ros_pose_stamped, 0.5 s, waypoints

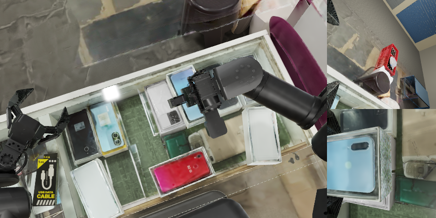R 451 -169 44, 27 0 -96, -5 100 -1, 87. L 555 215 159, 73 -52 -44, -68 -63 -39, 95. Camera 164 21 1052, 26 -9 -96, -34 -94 0
right_pose: {position: {x: 0.4506, y: -0.1689, z: 0.0440}, orientation: {x: -0.024, y: 0.991, z: -0.002, w: 0.134}}
right_gripper: {position: 0.0874}
left_pose: {position: {x: 0.5553, y: 0.2148, z: 0.1592}, orientation: {x: 0.733, y: -0.429, z: 0.525, w: 0.045}}
left_gripper: {position: 0.0946}

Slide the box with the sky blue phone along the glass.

right_pose: {position: {x: 0.4407, y: -0.1076, z: 0.0181}, orientation: {x: -0.005, y: 0.992, z: 0.002, w: 0.130}}
right_gripper: {position: 0.0765}
left_pose: {position: {x: 0.5227, y: 0.2123, z: 0.1598}, orientation: {x: 0.658, y: -0.593, z: 0.462, w: 0.038}}
